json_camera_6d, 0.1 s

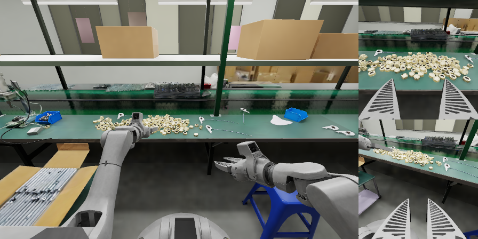R 190 192 651, -35 13 93, 90 -22 37, 41. L -199 55 881, 2 -3 100, 100 -1 -2, 119. Base. Camera 576, 0 -89 -46
{"right": {"position": [0.190, 0.192, 0.651], "rotation": [-0.257, -0.965, 0.041, 0.901, -0.224, 0.372], "gripper": 0.041}, "left": {"position": [-0.199, 0.055, 0.881], "rotation": [-0.014, -0.999, -0.029, 1.000, -0.013, -0.021], "gripper": 0.119}, "base": [0.000, 0.000, 0.000]}

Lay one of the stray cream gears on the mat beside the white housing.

{"right": {"position": [0.190, 0.192, 0.651], "rotation": [-0.257, -0.965, 0.041, 0.901, -0.224, 0.372], "gripper": 0.042}, "left": {"position": [-0.199, 0.055, 0.881], "rotation": [-0.014, -0.999, -0.029, 1.000, -0.013, -0.021], "gripper": 0.119}, "base": [0.007, 0.000, 0.000]}
